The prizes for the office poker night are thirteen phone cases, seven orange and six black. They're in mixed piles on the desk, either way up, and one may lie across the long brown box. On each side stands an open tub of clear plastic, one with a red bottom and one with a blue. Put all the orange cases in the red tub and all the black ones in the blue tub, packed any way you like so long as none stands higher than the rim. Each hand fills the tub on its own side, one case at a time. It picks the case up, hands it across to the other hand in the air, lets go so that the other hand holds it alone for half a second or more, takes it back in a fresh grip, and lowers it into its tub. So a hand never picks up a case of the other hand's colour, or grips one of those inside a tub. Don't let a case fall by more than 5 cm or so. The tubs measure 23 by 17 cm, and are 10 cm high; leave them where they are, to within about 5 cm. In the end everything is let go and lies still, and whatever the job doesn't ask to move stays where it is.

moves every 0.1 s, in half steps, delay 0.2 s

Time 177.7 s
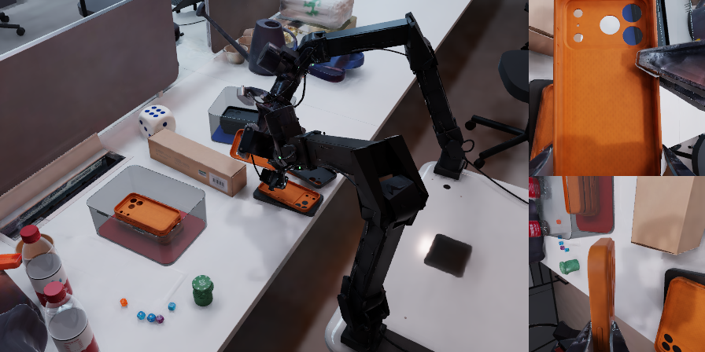C540 R494676498454567442533574559010 L506680488488561578534429561082

hold
L496502499
L496502499
hold
hold
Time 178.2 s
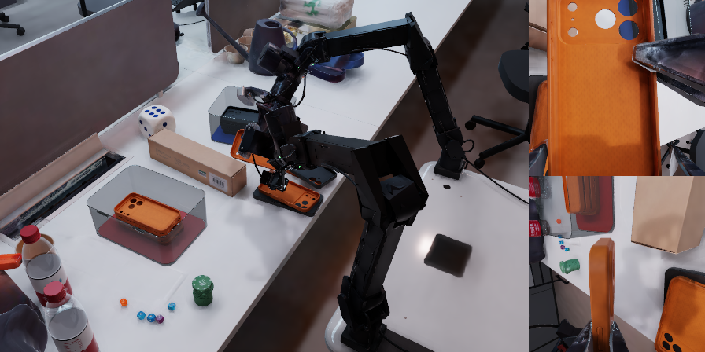C540 R494676498454567442533574559010 L507680488489562578534429561087

L497502500
L497502500
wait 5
L485500504498496499500
L474500508496494499500
L471500508496492499500
L477500508494494498500
L488500503
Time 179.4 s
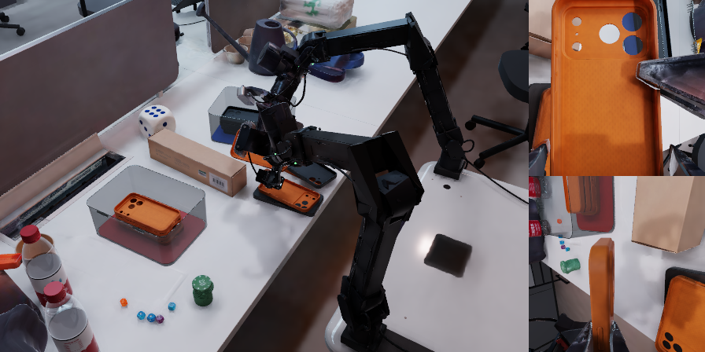C540 R494676498454567442533574559010 L503679489487563576533430564087

L496500499
L500502497500498500474
L498500499500498500474
L498500499500498500485
L498500499501498498487
